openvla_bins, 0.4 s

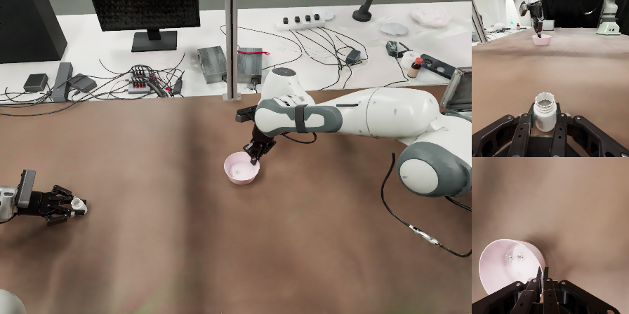R 65 14 1168, -20 72 66, 79 -28 54, 4. L -490 159 1071, 90 15 42, 17 77 -62, 34. Camera 954, 0 -63 -78

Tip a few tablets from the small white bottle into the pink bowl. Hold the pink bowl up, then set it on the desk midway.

128 128 128 128 128 128 86 127 129 128 127 128 129 174
